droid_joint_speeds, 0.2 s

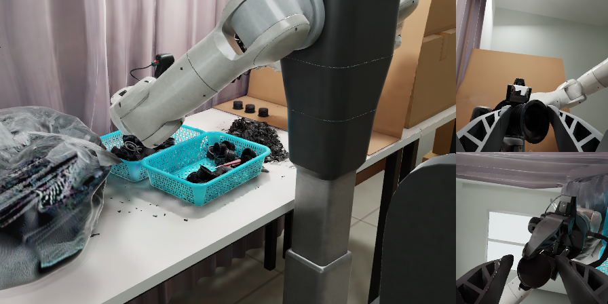R joints -46 -34 25 -85 120 53 47, 401 -66 268, 3 99 15, 11 15 -98, 48. L joints 46 -61 -26 -66 -78 -22 -77, 396 -50 269, -19 -89 41, -98 21 1, 39. Camera -642 973 626, 63 -67 -39, -72 -69 1

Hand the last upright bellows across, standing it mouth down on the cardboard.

[0.00, 0.01, 0.00, -0.01, 0.02, -0.01, -0.01, 0.61, 0.00, 0.00, 0.00, 0.00, 0.00, 0.00, 0.00, 1.00]
